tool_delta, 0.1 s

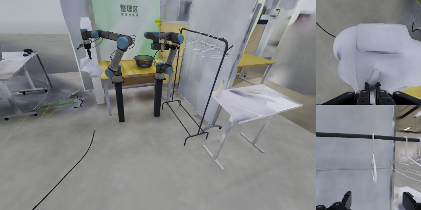R 266 354 1806, 100 -1 9, 9 0 -100, 87. L -802 547 1800, 5 100 0, -43 2 90, 11. Camera 1577, 3 55 83, 100 -6 0

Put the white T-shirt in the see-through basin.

R500500500500500500500 L442585451501500520489
